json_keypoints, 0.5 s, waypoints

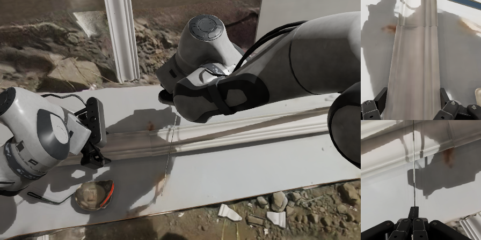R 607 -86 72, 16 12 -98, 33 93 17, 2. L 505 142 35, 2 -42 -91, -100 3 -4, 78. Camera 72 19 963, 46 -9 -88, -19 -98 0
{"right": {"points": [587.3, -100.4, 189.0, 603.1, -95.6, 69.7, 610.2, -75.6, 73.4]}, "left": {"points": [502.2, 192.6, 143.7, 456.0, 143.1, 33.1, 553.9, 140.6, 36.8]}}

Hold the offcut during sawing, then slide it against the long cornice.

{"right": {"points": [580.1, -185.5, 194.4, 603.2, -169.2, 77.3, 614.5, -153.3, 83.6]}, "left": {"points": [503.6, 193.1, 140.3, 451.9, 143.5, 29.9, 560.1, 139.9, 34.0]}}
